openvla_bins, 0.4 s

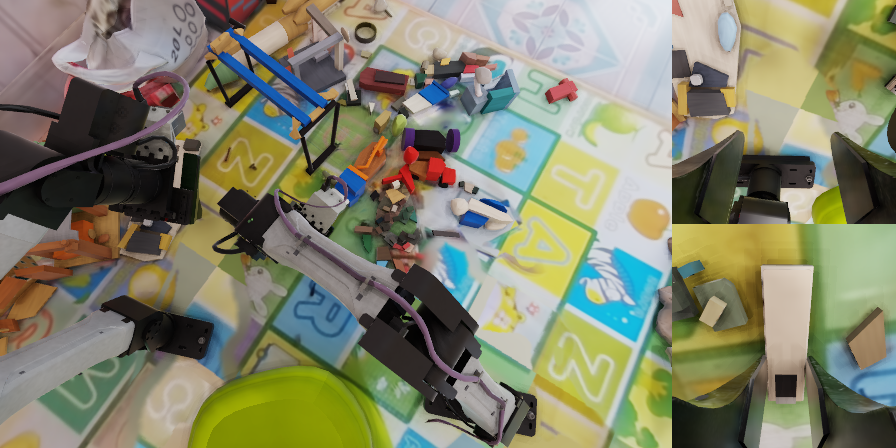R -69 49 692, 26 -1 97, 74 64 -20, 30. L -263 -29 543, 7 -8 99, 98 18 -5, 71. Camera 697, 0 -27 -96

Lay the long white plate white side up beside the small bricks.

128 125 118 128 127 128 147 128 128 128 128 128 128 212
